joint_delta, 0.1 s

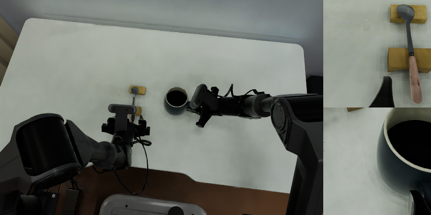R joints 9 140 -61 -80 -40 23, 371 -101 62, 20 66 -72, 95 -31 -2, 18. L joints -55 128 -42 -70 -43 15, 295 101 87, 70 5 -72, 5 -100 -2, 67. Camera 81 -30 848, 33 4 -94, 12 -99 0

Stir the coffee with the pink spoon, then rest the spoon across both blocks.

R500500500500500499482 L499547488527485453483
